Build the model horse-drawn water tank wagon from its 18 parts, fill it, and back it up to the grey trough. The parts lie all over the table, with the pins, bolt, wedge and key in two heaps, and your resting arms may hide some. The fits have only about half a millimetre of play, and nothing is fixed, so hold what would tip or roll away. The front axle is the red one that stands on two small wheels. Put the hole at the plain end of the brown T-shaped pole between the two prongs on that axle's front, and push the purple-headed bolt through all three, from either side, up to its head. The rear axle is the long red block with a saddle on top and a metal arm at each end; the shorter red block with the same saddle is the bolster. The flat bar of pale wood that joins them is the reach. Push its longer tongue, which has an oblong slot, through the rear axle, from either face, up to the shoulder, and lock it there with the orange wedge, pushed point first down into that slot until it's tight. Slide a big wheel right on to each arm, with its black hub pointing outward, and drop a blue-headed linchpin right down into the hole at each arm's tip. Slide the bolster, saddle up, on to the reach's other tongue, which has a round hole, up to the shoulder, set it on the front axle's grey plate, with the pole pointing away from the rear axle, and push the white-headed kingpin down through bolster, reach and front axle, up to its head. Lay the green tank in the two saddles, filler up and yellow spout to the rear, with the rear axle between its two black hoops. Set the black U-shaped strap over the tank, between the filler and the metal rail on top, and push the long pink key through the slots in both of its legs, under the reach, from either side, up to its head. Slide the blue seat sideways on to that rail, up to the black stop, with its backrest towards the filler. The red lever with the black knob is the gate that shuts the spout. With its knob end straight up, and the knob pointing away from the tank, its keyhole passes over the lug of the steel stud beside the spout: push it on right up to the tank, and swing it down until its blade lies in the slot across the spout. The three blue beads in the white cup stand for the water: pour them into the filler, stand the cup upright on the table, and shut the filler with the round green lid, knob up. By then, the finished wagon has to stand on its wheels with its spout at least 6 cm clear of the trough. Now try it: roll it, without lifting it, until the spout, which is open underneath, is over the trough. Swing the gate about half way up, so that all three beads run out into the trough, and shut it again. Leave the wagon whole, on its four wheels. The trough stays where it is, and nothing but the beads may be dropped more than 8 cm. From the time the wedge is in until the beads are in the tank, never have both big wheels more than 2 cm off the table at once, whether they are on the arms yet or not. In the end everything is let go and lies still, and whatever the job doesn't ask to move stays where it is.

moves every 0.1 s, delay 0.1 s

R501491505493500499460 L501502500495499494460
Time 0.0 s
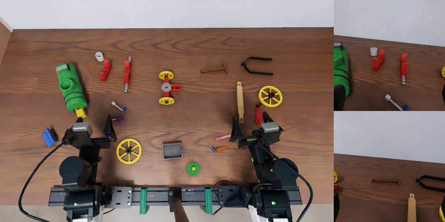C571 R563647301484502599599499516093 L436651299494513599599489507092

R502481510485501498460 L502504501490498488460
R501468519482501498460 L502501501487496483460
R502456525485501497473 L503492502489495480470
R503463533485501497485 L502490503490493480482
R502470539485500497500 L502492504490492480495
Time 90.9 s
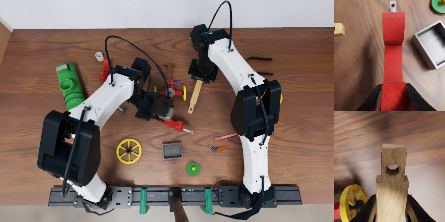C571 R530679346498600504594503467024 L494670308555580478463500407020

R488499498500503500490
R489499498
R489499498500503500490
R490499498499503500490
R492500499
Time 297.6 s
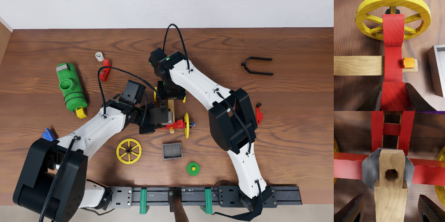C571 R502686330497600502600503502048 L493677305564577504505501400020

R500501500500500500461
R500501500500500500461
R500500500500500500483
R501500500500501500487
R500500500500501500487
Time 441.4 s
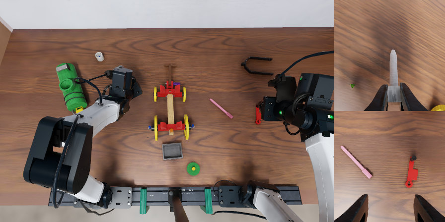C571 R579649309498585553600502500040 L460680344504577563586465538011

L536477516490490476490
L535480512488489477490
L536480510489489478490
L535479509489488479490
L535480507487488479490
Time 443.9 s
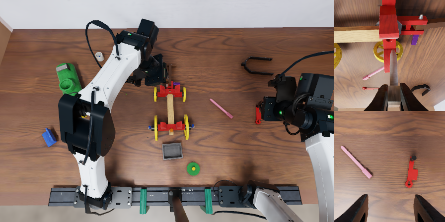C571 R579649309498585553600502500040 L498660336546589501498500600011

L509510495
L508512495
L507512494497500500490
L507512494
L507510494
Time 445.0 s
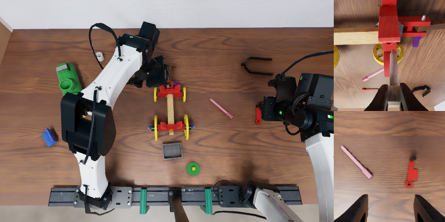C571 R579649309498585553600502500040 L499663336546589501498500600011

L503503497
hold
hold
hold
L499503501499499499490
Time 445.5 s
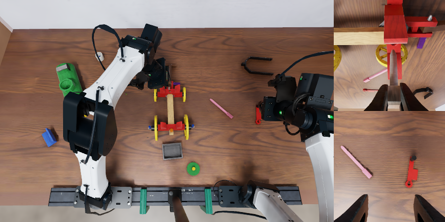C571 R579649309498585553600502500040 L500664335546589500497502600011

L498506503
L497507503498498500490
L497506503
L497504503498499500490
L498501503
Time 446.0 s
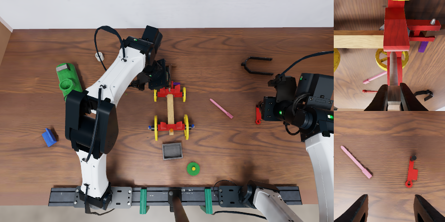C571 R579649309498585553600502500040 L500667335546589498497504600011

L499498503
L499495503
L498494503
L498494503
L499495504
L499494504
L499496503
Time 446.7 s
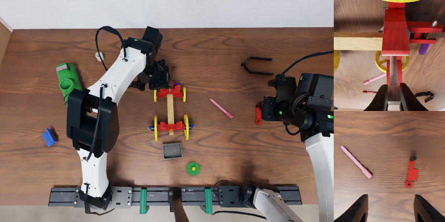C571 R579649309498585553600502500040 L500667336547588498497504600011

L498498502
L498499502
L498500502
L498501501
L499503500
L500504500
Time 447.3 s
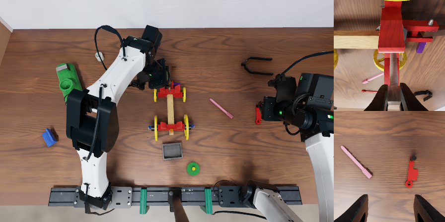C571 R579649309498585553600502500040 L500667336547588498496504600011

L499505499
L499506499
L499507499
L499507499
L499507499
L499507499
L499507499
L499507498
L499507497
L498507497
L499504498
L499502499
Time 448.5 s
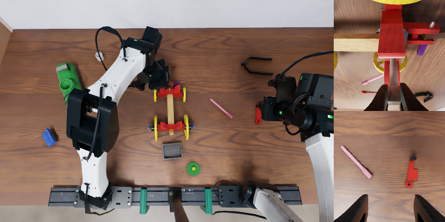C571 R579649309498585553600502500040 L500668336546589498496505600011

hold
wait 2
L501502499
L503503498500501502490
L503504498
L503505499500501503490
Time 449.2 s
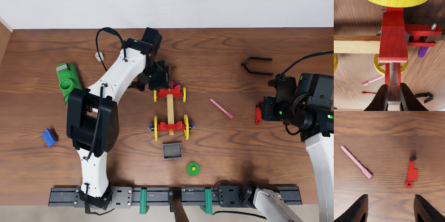C571 R579649309498585553600502500040 L500669336547588497496505600011

L503507499500501503490
L502507499501501503490
L502507499
L502508499
L502507499
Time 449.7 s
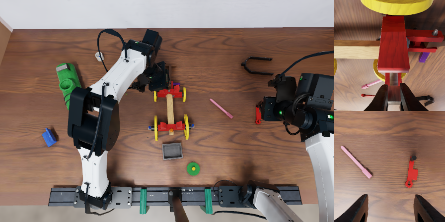C571 R579649309498585553600502500040 L500672336546589497496505600011

L502508499
L501508499
L501508498
L502506498
L502505498
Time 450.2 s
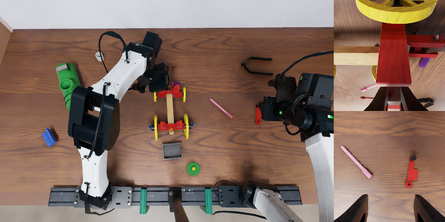C571 R579649309498585553600502500040 L500674336546589498496505600011

L502505498
L501505498
L501504498
L501504498
L502504497
L502504498
L501504498
L501503498
L500502499
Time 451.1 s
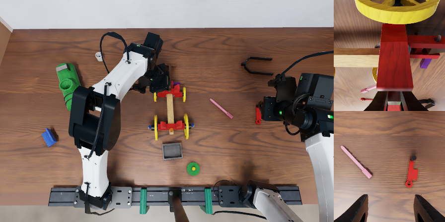C571 R579649309498585553600502500040 L500675336545589497497504600011

hold
hold
hold
L500500500500499500514
L500500500500499500509
L500500500500499500506
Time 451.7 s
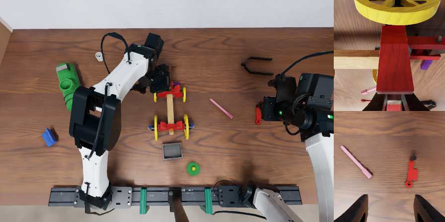C571 R579649309498585553600502500040 L499675335543590498497504600021

L502497501
L502497500
L502497500
L502497500
L502497500
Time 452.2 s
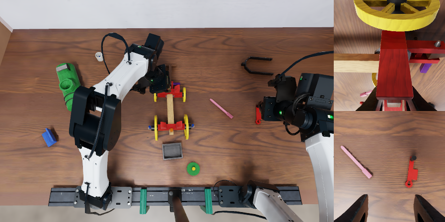C571 R579649309498585553600502500040 L499676336543590498496504600020

L501497500
L501497500
L501498500
L501495500
L501492500500501499500
L501487500
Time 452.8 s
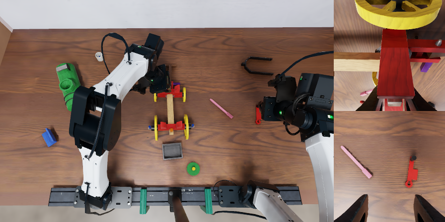C571 R579649309498585553600502500040 L500675335544590498496505600020

L501482502
L501480505
L500479508504500499500
L499483507503500499500
L499485506503501499500
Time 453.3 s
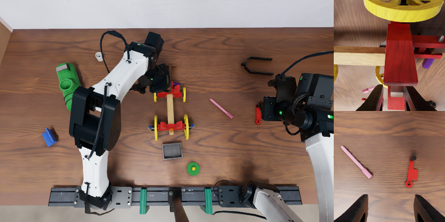C571 R579649309498585553600502500040 L500673335544590496496507600020

L500486506504501499500
L501487505504501499500
L501488505503501499500
L500488505503501499500
L500489505503501499500
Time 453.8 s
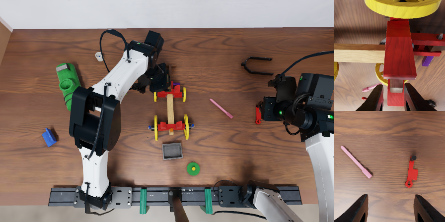C571 R579649309498585553600502500040 L500672335544590496496506600020

L500492503
L500494501
L500495501
L499496501
L499496501
L500496501
L499497501
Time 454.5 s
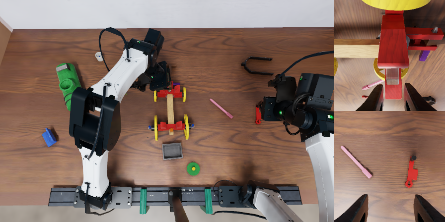C571 R579649309498585553600502500040 L500670336544590497497505600020

L499497501
hold
hold
hold
hold
L499501500500499500481
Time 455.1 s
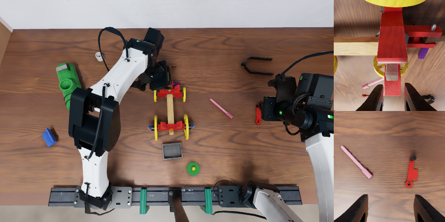C571 R579649309498585553600502500040 L500670336545589498497504600020

L499501500500499500481
hold
L499502498
L499503498
L499503498
L499503498
L499503498
L503504498499501500500
L507505498
L507504498
L507504498
L506504499
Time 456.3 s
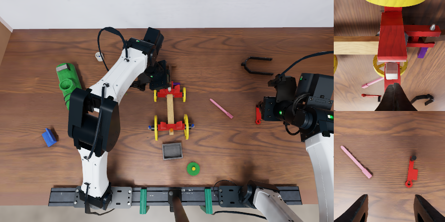C571 R579649309498585553600502500040 L500669336545589498497504600000

L506504499
L506504499
L504504500
L504505500
L504505500
L503507500
L501510500
L500513500
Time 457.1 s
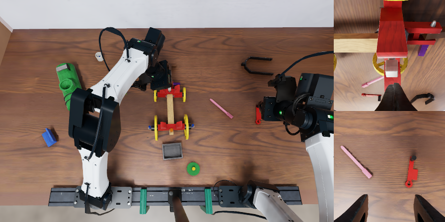C571 R579649309498585553600502500040 L501669336545589499497503600000

L499516498
L498517496497500502500
L498519495496500502500
L498520495496500502500
L497521495496500502500
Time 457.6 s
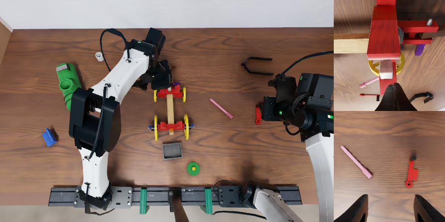C571 R579649309498585553600502500040 L502670337546589500498501600000

L497520495496500502500
L497518495497500502500
L497516495497500502500
L497514495497500502500
L497512495497500501500
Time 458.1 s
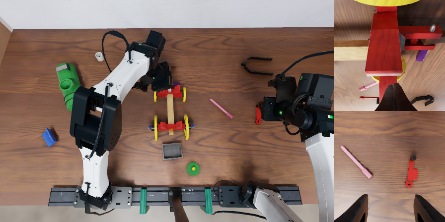C571 R579649309498585553600502500040 L502673337546589500498502600000

L497512495497500502500
L497512495497500502500
L497510497
L498507498
L499504499
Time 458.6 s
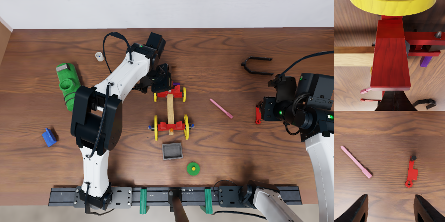C571 R579649309498585553600502500040 L501675336545589497498504600000

L499502500
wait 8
L497493501
L496486501
L495477503
L495469506
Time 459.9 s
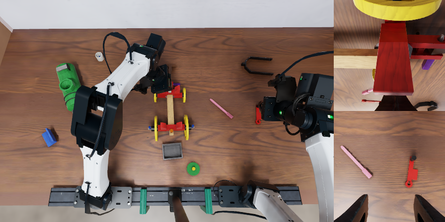C571 R579649309498585553600502500040 L500675334543590494497507600000

L496467510505500498500
L495468512506501497500
L487471514508503498500
L479470519512505499500
L468471523515508501500
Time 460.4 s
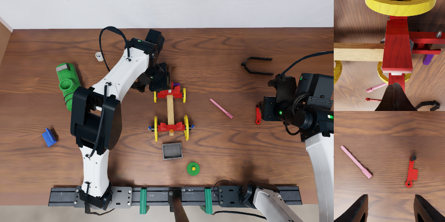C571 R579649309498585553600502500040 L499671334542591494500507600000

L461469525518511502500
L457467526520513503500
L454466525520514504500
L462467521518511504500
L464465520518512504500
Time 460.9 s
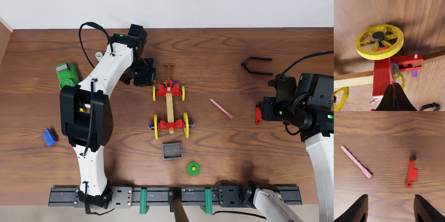C571 R579649309498585553600502500040 L482671341536593500513495599000

L464463519519514505500
L466462518518512504500
L460461517519512505500
L458461516519514506500
L458462514518514507500
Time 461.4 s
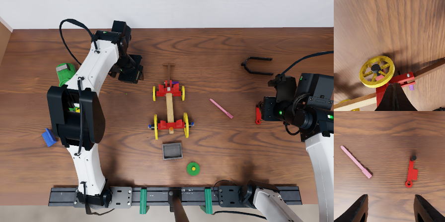C571 R579649309498585553600502500040 L469670344530595506528485595000

L455466512517514508500
L454467510516515509500
L455468508515515509500
L453468506515516510500
L452469504514516511500
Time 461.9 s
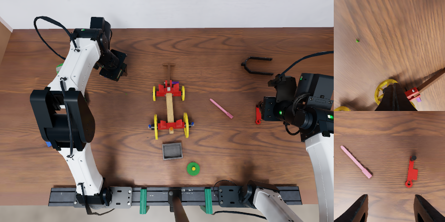C571 R579649309498585553600502500040 L452668347522597512544479587000

L453470502513516511500
L452472499512516512500
L452475496511516512500
L453475496510516512500
L452475496510516513500
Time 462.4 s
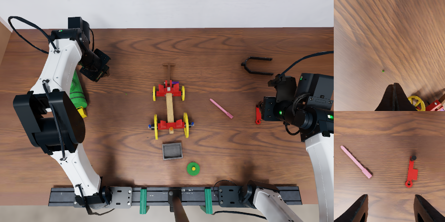C571 R579649309498585553600502500040 L434667346513598515562480576000

L452475495510517513500
L453475494509516513500
L453475493509516514500
L452476491508517514500
L454476490507516514500
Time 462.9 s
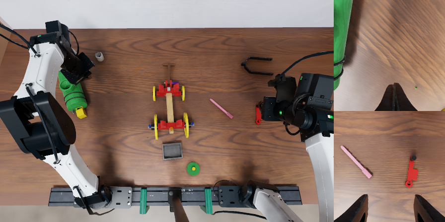C571 R579649309498585553600502500040 L416667343503599517577487563000

L457476490506515513500
L463477491506513512500
L469477492506512510500
L474476493506510509500
L477476495506508508500
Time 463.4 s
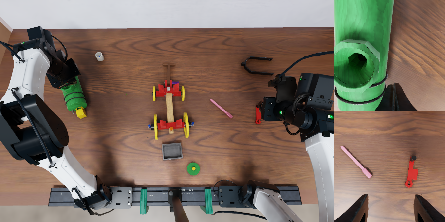C571 R579649309498585553600502500040 L404668339495599516586496550000

L482475497506506507500
L484475497506504506500
L484475497506503505500
L484475497506503505500
L483476497506503505500
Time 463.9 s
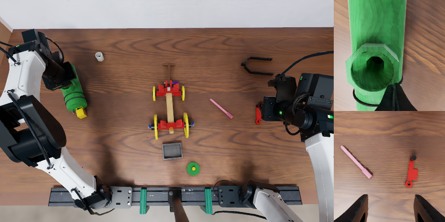C571 R579649309498585553600502500040 L400669337492598516589500545000

L484476497506503505500
L487476499506502504500
L490475500507501504500
L492474501507500503500
L492474501507500503500
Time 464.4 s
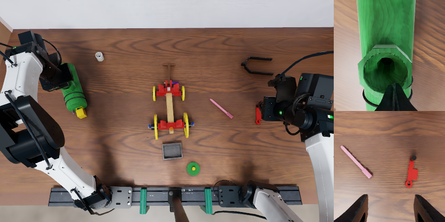C571 R579649309498585553600502500040 L397669336491598515591502542000

L492474501507500503500
L492474501507500503500
L494478501506500502500
L496487502504500501500
L499495502
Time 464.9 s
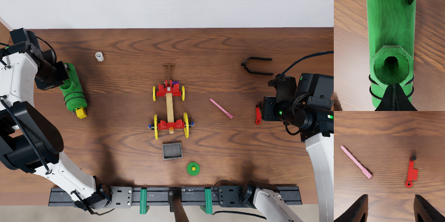C571 R579649309498585553600502500040 L395663336488597521591502542000

L500499502
L499499502
hold
hold
hold
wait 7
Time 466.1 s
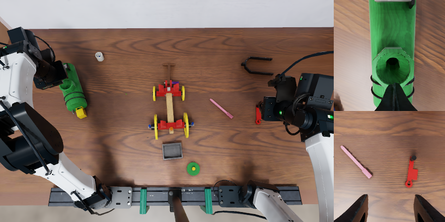C571 R579649309498585553600502500040 L395662336488597521591502542000

hold
L501501500500500500540
L501501500500500500540
L501501500499500500540
L501501499499500500537
L501501499499500500527
L501502499499500500510
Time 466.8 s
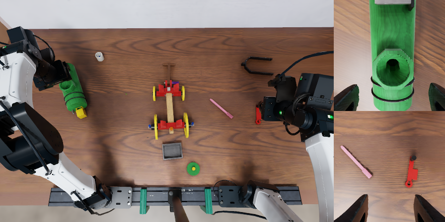C571 R579649309498585553600502500040 L395662337488597522591502542075

L501502499
L501502499
L501502499
L501502499
L501502499
L500512501
L499519502
L499521501
L502527498497500498500
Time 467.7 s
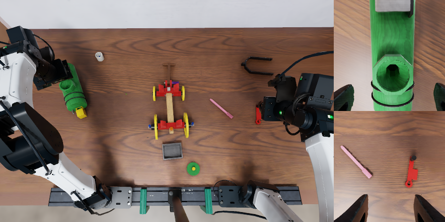C571 R579649309498585553600502500040 L394662338487596524591502542076

L503528498497501498500
L504527498497501499500
L505523497496501498500
L504521496496500498500
L502521497497500499500
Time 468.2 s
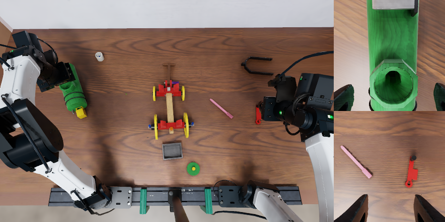C571 R579649309498585553600502500040 L394668339487596524591502542076

L502520497
L502521497497500499500
L502521497497500498500
L502519496497500498500
L503518495496500498500
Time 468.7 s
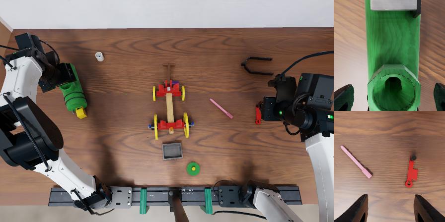C571 R579649309498585553600502500040 L393671340487596524591502542076

L503515496497501499500
L503514496497501499500
L503513496497500499500
L503513496497500499500
L502511496
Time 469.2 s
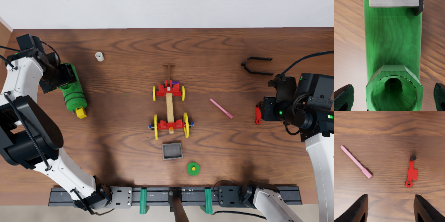C571 R579649309498585553600502500040 L394672339487596523591502542076

L502507497
L501503499
hold
hold
hold
R485505501500497504500 L501500500500500500460
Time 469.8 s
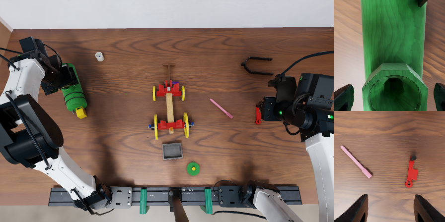C571 R579649309498585553600502500040 L394674339488597522591502542076

R470509502501493508500 L501500500500500500460
R461513502502491510500 L501500500500500500481
R454515499501490513500 L501500500500500500486
R451514496501490515500 L501500500500500500485
R453512494500490515500 L501500500500500500485
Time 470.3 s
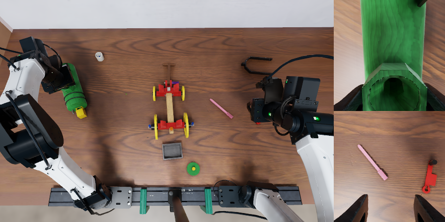C571 R568653310486583554599510510040 L394674339488597522591502542052

R452512491499490515500
R452512489498489516500
R454512488498490515500
R454511485497489515500
R453511481496489516500
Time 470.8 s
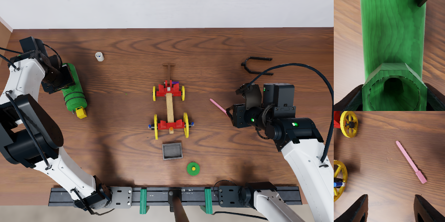C571 R551658307467580549594525523040 L394674339488597522591502542052

R456510481496489515500
R457510477495489515500 L503492499
R457510475494489515500 L506484498
R460509474494489514500 L508479498
R463508473493490514500 L518471496501502500490
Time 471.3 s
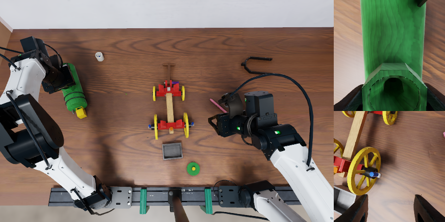C571 R536663300449576540585539535040 L394674339487597521591503542052

R465508472493490513500 L530464494502504500490
R469506474493490512500 L532461495503504500490
R476505478494492510500 L534459495506504500490
R482503482495494508500 L532456496508502501490
R484502484496495507500 L534453495509502501490
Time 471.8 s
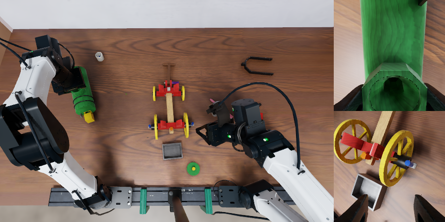C571 R527666292438572530577550540040 L408671334491599514593504536052

R487501488497496505500 L524456499509501502490
R491500491498497504500 L524458498509501502490
R494500493498498504500 L526460495508501501490
R495501494498498503500 L533459491508501501490
R495501494498498503500 L524461496508500501490
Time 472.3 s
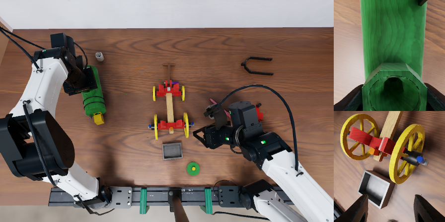C571 R525666291436571528575552541040 L421666331492599515595503531052

R495501494498498503500 L524461497509500501490
R495500495499498503500 L526463495508500501490
R497500497 L532461492508501502490
R498499498 L525464495508501501490
L524464496509500501490
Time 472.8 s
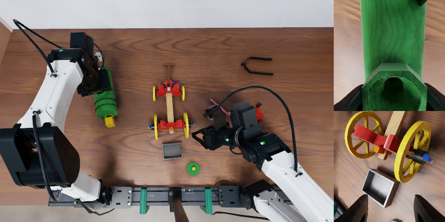C571 R524666289433570526573555541040 L437660328493598516597503525052

L526465494508500501490
L531464491508500501490
L524466495508500500490
L524466495509499500490
L527465494508500500490
